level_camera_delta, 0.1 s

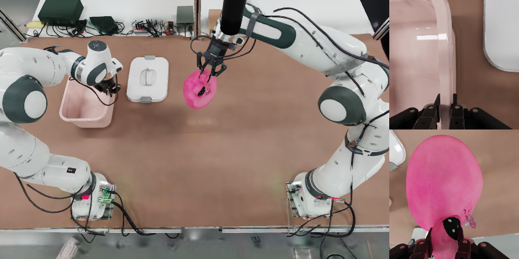R 43 802 610, -36 83 -43, 89 16 -44, 33. L -455 1021 667, -20 98 0, 98 20 1, 14. Camera 1144, 0 91 41, 100 0 0

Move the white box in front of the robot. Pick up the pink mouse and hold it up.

R482491493495501504467 L500500500500500500486
